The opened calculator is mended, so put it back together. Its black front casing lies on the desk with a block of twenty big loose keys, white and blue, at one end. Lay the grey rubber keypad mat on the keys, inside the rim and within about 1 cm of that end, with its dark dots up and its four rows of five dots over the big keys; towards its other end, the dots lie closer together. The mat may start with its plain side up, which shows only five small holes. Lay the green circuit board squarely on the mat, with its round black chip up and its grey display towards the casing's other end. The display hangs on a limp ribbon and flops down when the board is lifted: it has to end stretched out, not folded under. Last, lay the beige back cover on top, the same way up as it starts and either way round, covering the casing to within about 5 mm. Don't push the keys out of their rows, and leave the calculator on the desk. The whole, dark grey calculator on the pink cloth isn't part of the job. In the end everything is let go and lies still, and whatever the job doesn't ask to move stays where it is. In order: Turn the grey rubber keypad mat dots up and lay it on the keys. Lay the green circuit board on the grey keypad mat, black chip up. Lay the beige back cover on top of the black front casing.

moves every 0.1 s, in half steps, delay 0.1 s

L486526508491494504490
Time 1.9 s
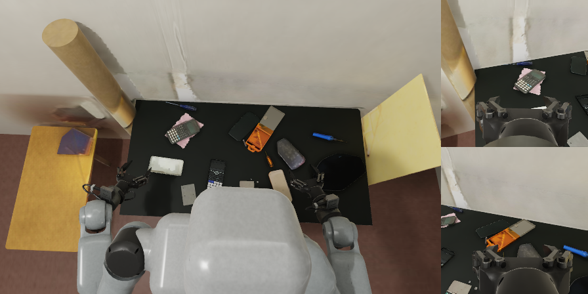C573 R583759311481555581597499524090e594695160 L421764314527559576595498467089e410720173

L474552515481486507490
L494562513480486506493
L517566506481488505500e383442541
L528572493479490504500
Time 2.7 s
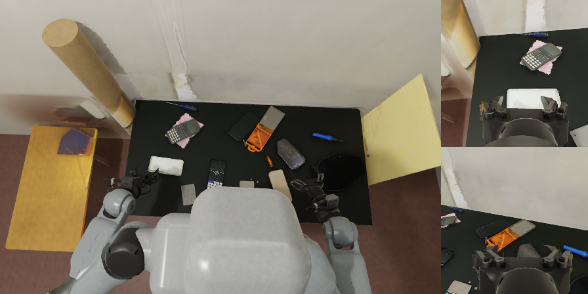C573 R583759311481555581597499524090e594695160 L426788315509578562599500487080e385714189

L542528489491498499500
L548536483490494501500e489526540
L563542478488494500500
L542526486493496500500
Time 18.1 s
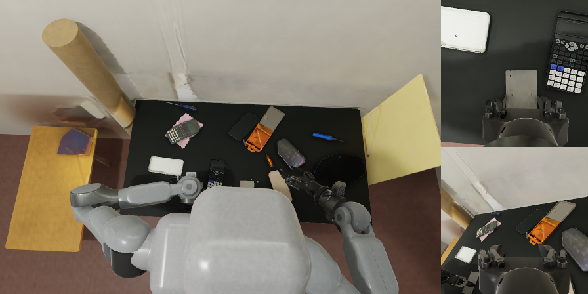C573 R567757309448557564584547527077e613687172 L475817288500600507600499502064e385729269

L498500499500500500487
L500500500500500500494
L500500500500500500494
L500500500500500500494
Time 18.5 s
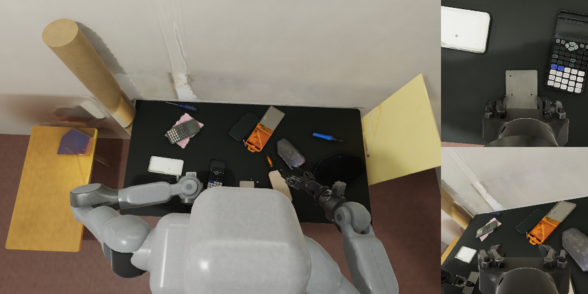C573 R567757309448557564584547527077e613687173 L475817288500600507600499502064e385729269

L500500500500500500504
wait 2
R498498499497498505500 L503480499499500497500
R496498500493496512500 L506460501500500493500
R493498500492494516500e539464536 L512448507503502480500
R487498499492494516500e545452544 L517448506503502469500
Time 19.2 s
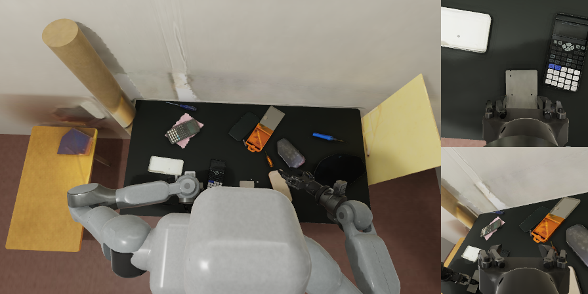C573 R565755309442554561579555527077e616685176 L476811288508599507600492502064e381725268

R479508489488492516500 L517446506502502466500e441432473
R471502489488492519500 L523442505501502463500e446432469
R466500491488492519500e534472544 L527438510503504462500
R460500492491492518500e537466551 L527438510501504463500
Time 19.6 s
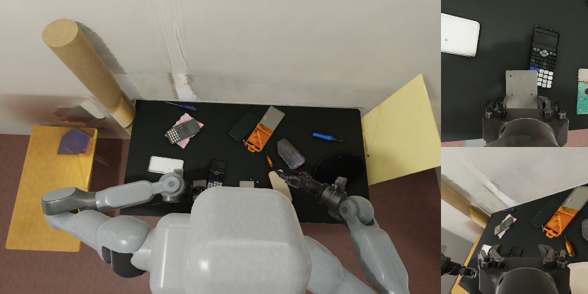C573 R560755307432550554570567526077e623680183 L481799290534594508594465500064e371712262

R453504485489490517500 L530438509501502463500
R451502484488492519500 L534438509501502463500
R447500486488492519500 L534440509501504463500
R446500488488492519500e529484556 L536440510501502463500
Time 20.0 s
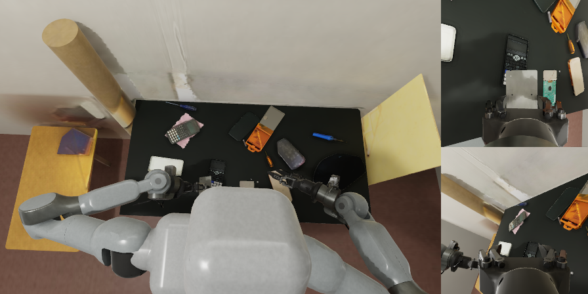C573 R550755304423544546559577524077e629676192 L489786291560580507580440498064e365703256

R443498486490492520500e530482561 L530444512503502464500
R441502482488490519500 L533444511501502463500
R441502485487490520500 L532448513500502465500
R442498488488492519500 L532450513502502466500
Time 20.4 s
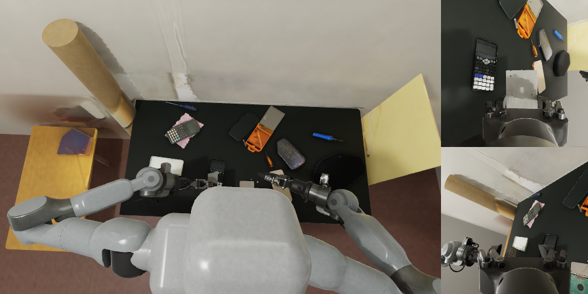C573 R539754302415535539545587520077e634675203 L497773294579560507561421496064e363699253

R444500489489492517500 L530452512501502463500
R444498489490492520500 L529454511501504463500
R445500490490490520500 L527462510500504465500
R451502491489490517500 L524466510501502468500
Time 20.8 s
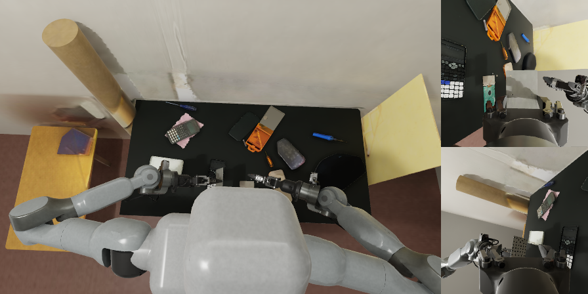C573 R528753300409525533531594515077e637676216 L503762296593536505536407494064e364701253

R468502494494494510500 L513482506501500479500
R474504496495496509500 L511486505500500481500
R474502496494496510500 L514482504500502477500
R475504494494494510500 L512486503500502477500
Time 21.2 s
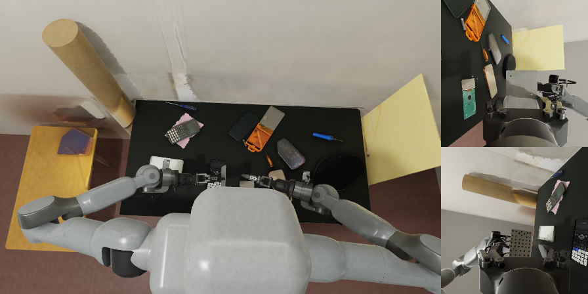C573 R521753300406518528522597512077e639676229 L507757297598517504517402493064e366706254

R486502496497496505500 L506496501500500488500
R489504498497496505500 L503498502500500488500
R488502500496498507500 L506490501502502482500
R487504499497498505500 L506494501500502481500
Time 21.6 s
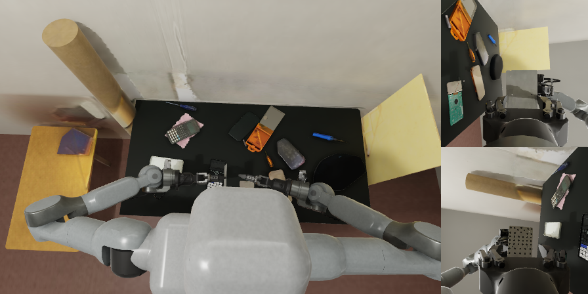C573 R519753300405515526518598510077e639676236 L508755297600507503507401492064e368710255

R488502497497498505500 L505496503501502484500
R489502498496496507500 L503498502500502481500
R488502500496496507500 L502498501499500478500
R490504501497498505500 L501504498499500483500
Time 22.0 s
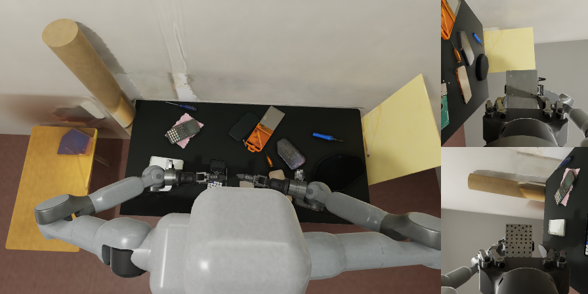C573 R517753300404511524513599508077e639677242 L509753298600492502492401492064e370715256

R494502499 L500504500500500493500
Le501498510
Le499496509
hold
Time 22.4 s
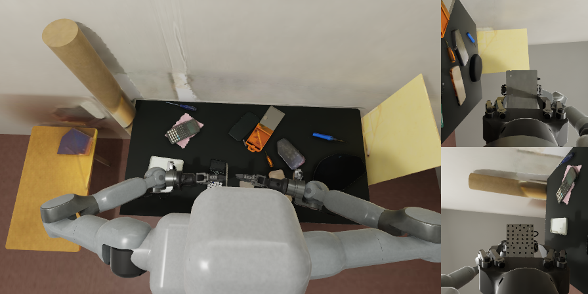C573 R516753299403510524512599507077e639677245 L509754297599489502489401492064e372717257

hold
hold
R483504504
R472506507502498501500
R472504499
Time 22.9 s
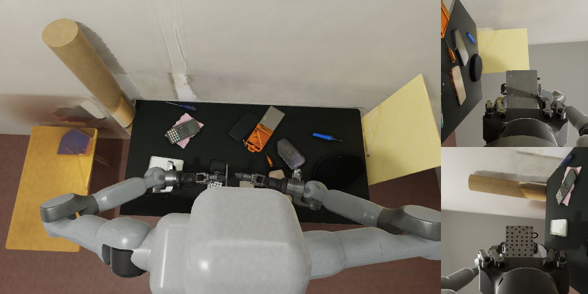C573 R514754300403509524511599507077e638678247 L509754298599489502489401492064e372717257

R477502502
R479502504
R480502502
R484500499
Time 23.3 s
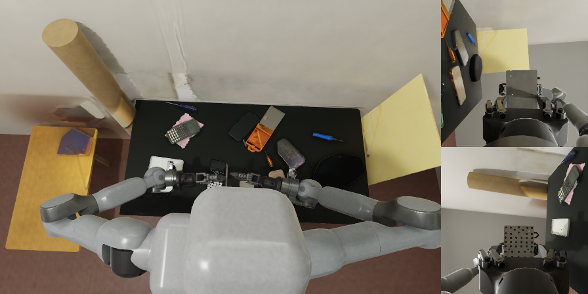C573 R510755301403509523511599508077e637679253 L509754298599489502489401492064e372717257

R486498501
R487498502
R487498502
R488500500
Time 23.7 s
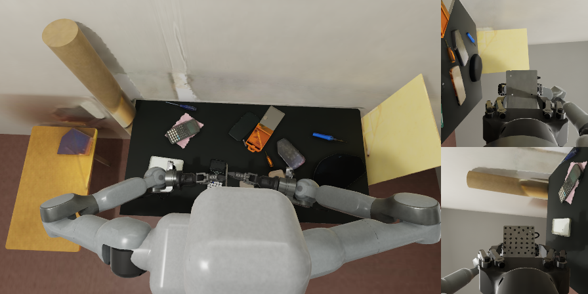C573 R508755302403509523511599508077e636679256 L509754298599489502489401492064e372717257

R488498500
R491498499500500500494
R496498500500500500494
R498498499500498500487
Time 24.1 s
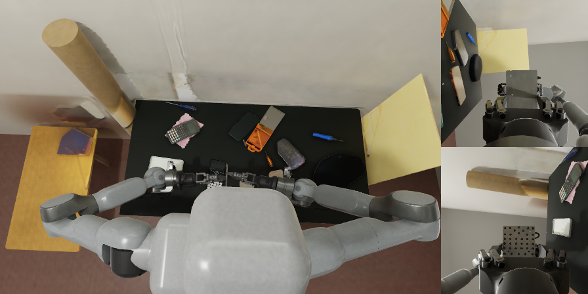C573 R507755302403509523511599508072e636680257 L509754298599489502489401492064e372717257

R497498501500498500487
R499498502500500500487
R499500502500500500487
R499500502500500500494
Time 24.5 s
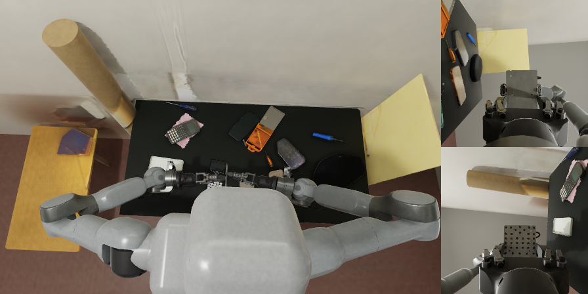C573 R506755301403509523511599507064e636680257 L509754298599489502489401492064e372717257

R500500500500500500494
R500500500500500500494
R500500500500500500504
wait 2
L501500498501500498516
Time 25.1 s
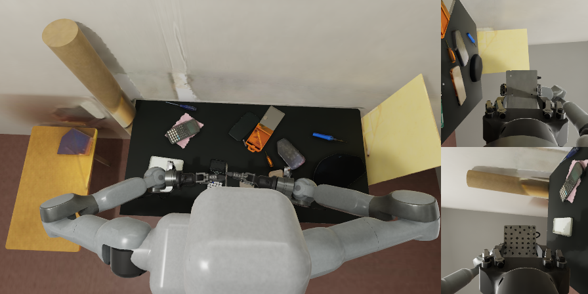C573 R506755301403509523511599507064e636680257 L509754298599489502489401492064e372717257

L501500498501500498516
L498502499500500500512
L497506501
L497506501
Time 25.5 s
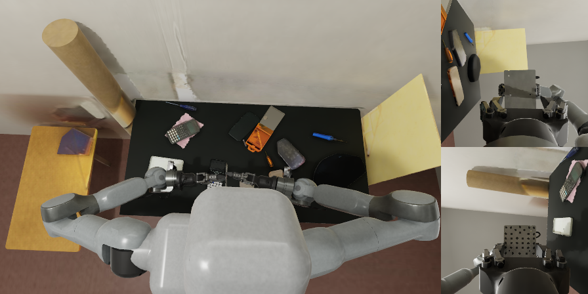C573 R506755301403509523511599507064e636680256 L509753297599487502488401492080e372717257

L497506501
L497506501
R504512498499502490500 L478506501
R509522494497502482500 L458504503
R504528493495504474500 L442500506
R496536495495506466500 L436496508
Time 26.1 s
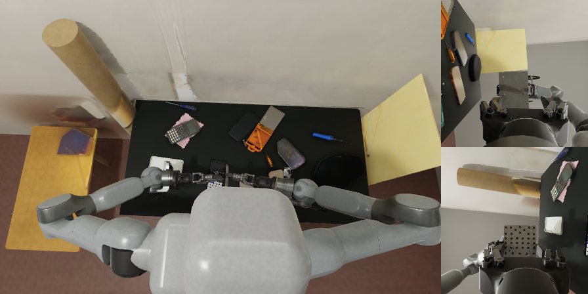C573 R507761301406523524525597505064e637678254 L502753298599488502488401492080e369713256

R488536493495504466500 L434496511
R484540492495504466500 L434494511
R478544494496504465500 L435494514
R471544489495502466500 L435492514
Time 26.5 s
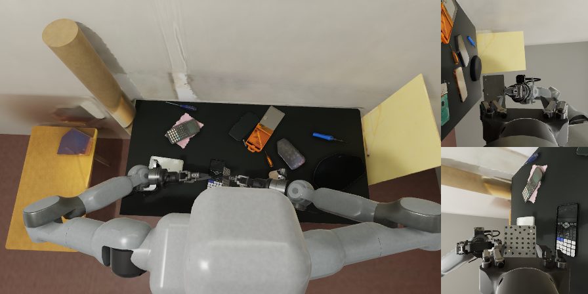C573 R506773300419552527553584498064e636678257 L488751299599488502488401492080e365704253

R469546486495500466500 L435492514
R467550484493500465500 L435492514
R466550483493500465500 L436492517
R465548481493498465500 L436490517
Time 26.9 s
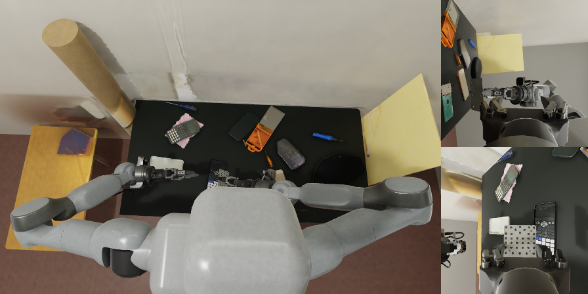C573 R503784300435571527572569492064e629680273 L477748301599488502488401492080e363699251

R463548480493498465500 L436490517
R462546481495498466500 L436490517
R464546482493496465500 L443492516
R468546487493498465500 L449494513
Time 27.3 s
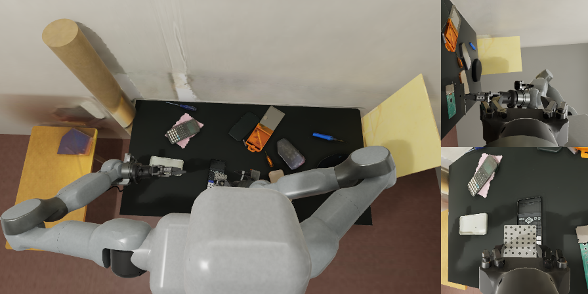C573 R500795297458588524588546487064e611686296 L464746304599488502488401492080e361694249

R469540493495500466500 L460494511
R473534490495498471500e401548554 L468496511
R474522496497498482500e438548525 L479498508
R482520496497500482500 L482498506
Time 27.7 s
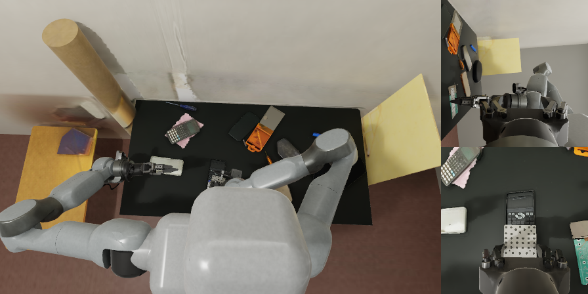C573 R497803297480596521596523484064e590693310 L458745306599488502488401492080e360691249

R489520498498502480500 L486498503
R486516501499500483500e450538512 L486498503
R489514498497500486500e468544499 L489498503
R489510495497502493500 L491500504
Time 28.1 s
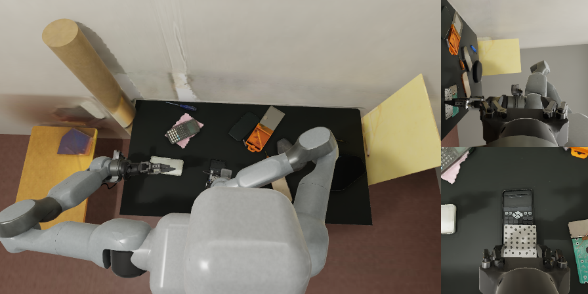C573 R496806296492598519598511483064e581699313 L456744306599488502488401492080e360691249

R494508499498500492500 L493500503
R497510501498500487500 L491500504e499490509
R494510501499502486500e459522505 L491498504e499490509
R493510500499502486500e458524503 L491498504
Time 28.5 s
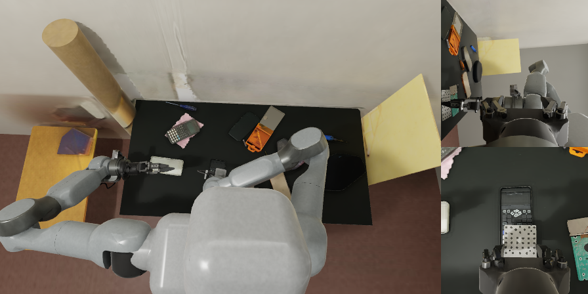C573 R497807297500598518598503482064e576702313 L455744306599488502488401492080e360690249

R492508497498500492500 L493498503
R494504499 L494500501
L497502501
L497502501
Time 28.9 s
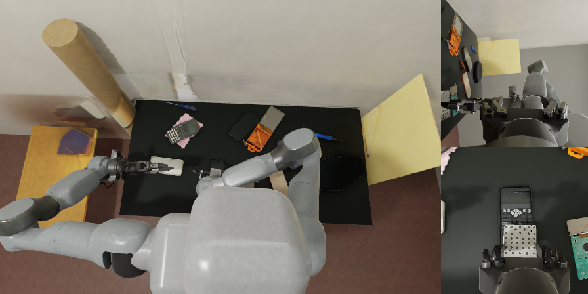C573 R496808296504598518598499482064e572704314 L455744306599488502488401492080e360689249

L497502501
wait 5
R499504521
R500508538
R500504535
R503506530
R501508529
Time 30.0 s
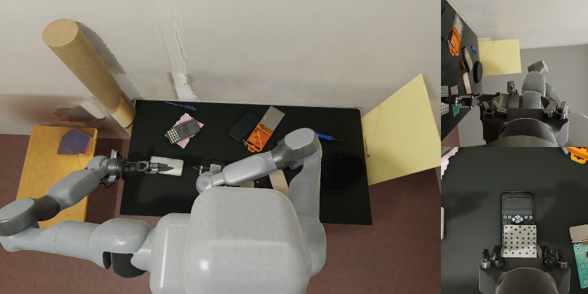C573 R495810301504598517599499483064e573704313 L454744306599488502488401492080e360689249

R502508532
R501504522
R501506514
R500510512
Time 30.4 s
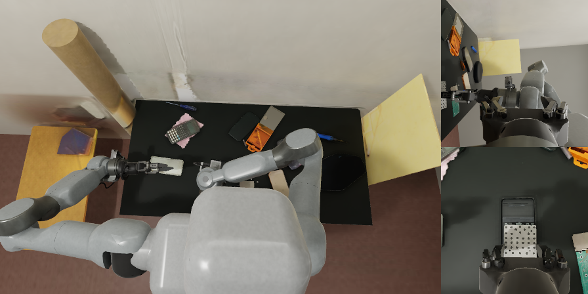C573 R496811305504598517598499483064e574704313 L454744306599488502488401492080e360689249

R501512510e509512494
R503510507e509510494
R502510504
R500510504
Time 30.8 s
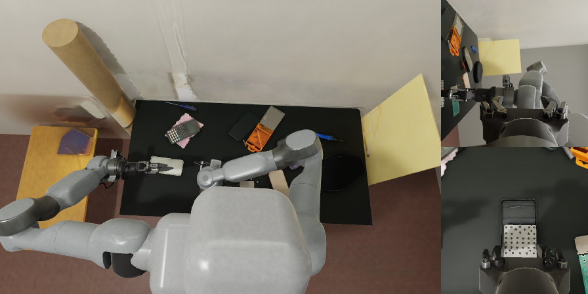C573 R496814306504598517598499482064e574705313 L454744306599488502488401492080e360689249

R501508503
R501506503
R499506502
R499504502
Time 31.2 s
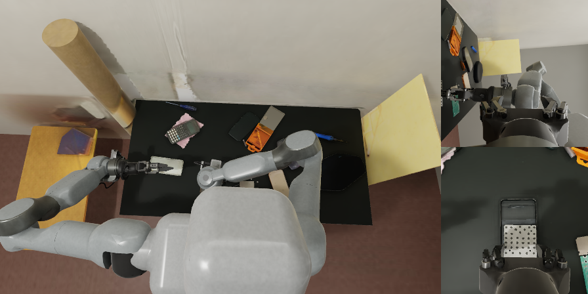C573 R496815307504598517598499482064e574706312 L454744306599488502488401492080e360689249

hold
hold
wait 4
R500500500499500502514
R500500500499500502509
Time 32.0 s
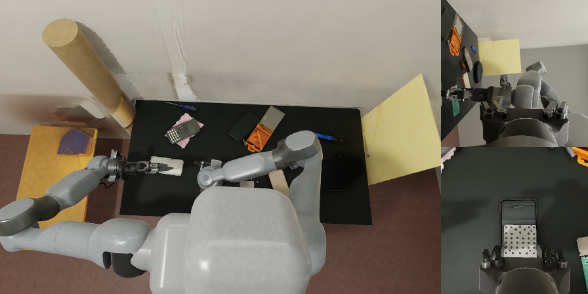C573 R496815307504598517598500483067e574706312 L454744306599488502488401492080e360689249

R503500499500500500506
hold
hold
hold
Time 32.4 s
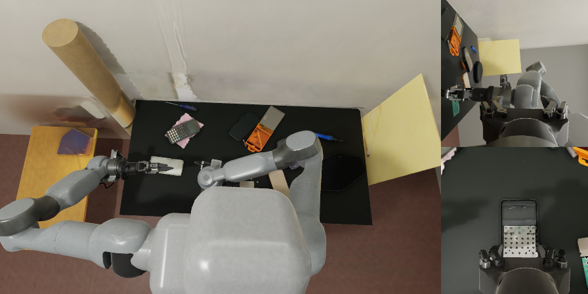C573 R496815307503598518598500482073e576705312 L454744306599488502488401492080e360689249

R507478497
R510456495
R536440484494496501500
R561434470492494502500
R574454468493496500506
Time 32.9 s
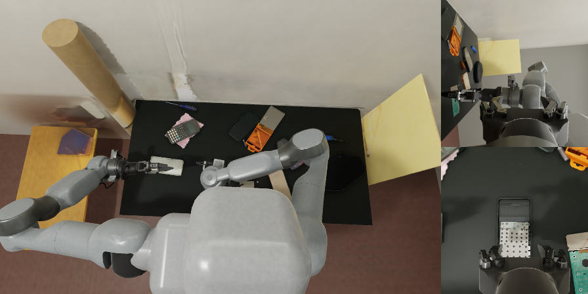C573 R504804302502599514599500486074e584700311 L454744306599488502488401492080e360689249

R568474469493498500506
R569484468493498500505
R543490480
R545498481497500501500
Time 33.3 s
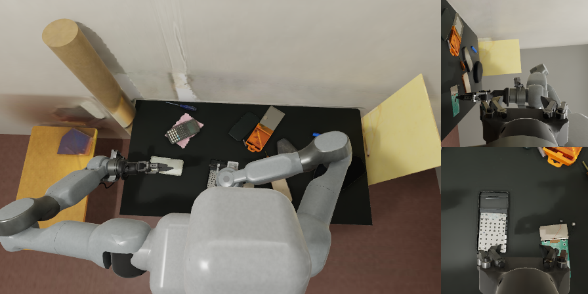C573 R514801296502600510599500488079e597695306 L454744306599488502488401492080e360689249

R555502473496498502500
R570506463493498500500e563474463
R546502479e536480480
R544510482497498498500
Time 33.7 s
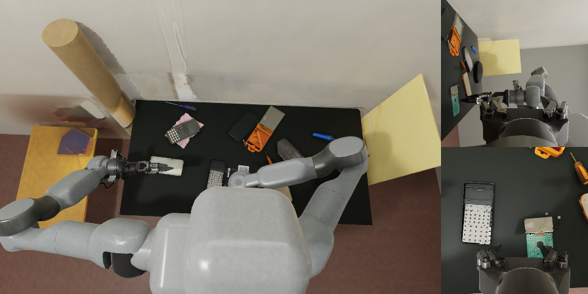C573 R523802291501600507599500489079e605692301 L454744306599488502488401492080e360689249

R545518476496496500500
R550522472494498499500
R538516481
R526516485497500501500
